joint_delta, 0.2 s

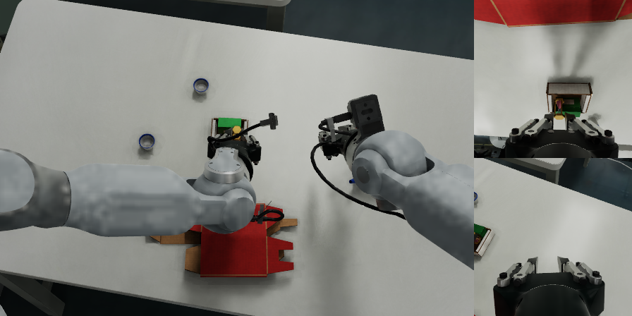R joints 44 45 -97 95 121 -26 24, 624 -183 99, 54 19 -82, 34 -94 0, 31. L joints -32 -78 95 -87 43 13 55, 637 -12 49, 71 1 -70, -1 100 0, 17. Camera 104 -50 1204, 38 3 -92, 7 -100 0

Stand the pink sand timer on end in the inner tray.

R500500500500500500500501 L510496497512503498498486
